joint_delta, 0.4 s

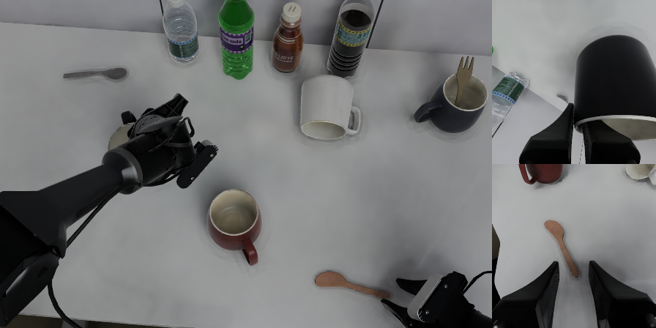R joints -37 102 -10 -91 -49 1, 207 -244 48, 44 63 -65, 82 -57 0, 35. L joints -32 114 -77 48 52 58, 429 182 107, 48 35 -80, -79 57 -23, 9. Camera 21 -24 948, 39 4 -92, 10 -100 0

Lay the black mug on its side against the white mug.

R500500500500500500501 L441485483589521072491
